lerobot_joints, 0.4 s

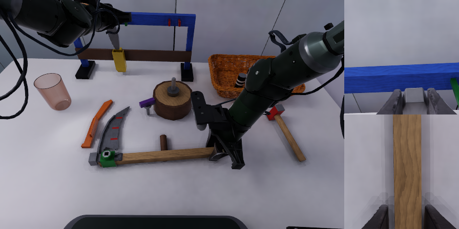R joints 25 108 -41 32 30 -99, 223 -134 21, -7 26 -96, 99 10 -5, 29. L joints -23 109 -65 -50 -31 38, 522 155 227, 95 -2 -31, -2 -100 2, 21. Camera -19 -18 439, 65 -3 -76, 0 -100 3
{"right_j1.pos": 24.7, "right_j2.pos": 108.1, "right_j3.pos": -41.5, "right_j4.pos": 32.0, "right_j5.pos": 29.7, "right_j6.pos": -98.9, "right_grip.pos": 29, "left_j1.pos": -23.4, "left_j2.pos": 108.6, "left_j3.pos": -65.4, "left_j4.pos": -50.3, "left_j5.pos": -31.1, "left_j6.pos": 38.4, "left_grip.pos": 21}

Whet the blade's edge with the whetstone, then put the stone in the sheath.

{"right_j1.pos": 24.7, "right_j2.pos": 108.1, "right_j3.pos": -41.5, "right_j4.pos": 32.0, "right_j5.pos": 29.7, "right_j6.pos": -98.9, "right_grip.pos": 28, "left_j1.pos": -23.5, "left_j2.pos": 109.0, "left_j3.pos": -64.2, "left_j4.pos": -50.4, "left_j5.pos": -31.0, "left_j6.pos": 37.8, "left_grip.pos": 0}
